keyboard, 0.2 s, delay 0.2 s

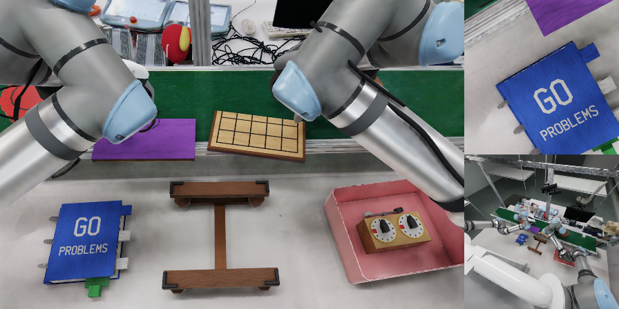R 165 548 487, -24 92 -31, -38 21 90, 81, tips -31 82 209, -28 177 208, -24 122 123, -45 121 109, -64 116 91. L -198 558 442, 36 88 -30, 22 24 95, 79, tips 37 83 204, 31 176 204, 26 121 120, 47 120 105, 66 113 87. Camera 623, 4 85 53, 100 -5 0

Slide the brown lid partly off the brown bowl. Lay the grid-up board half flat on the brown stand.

R> d47 r21 w28 x2 L> d29 r7 s25 k6 q13 l10 x1
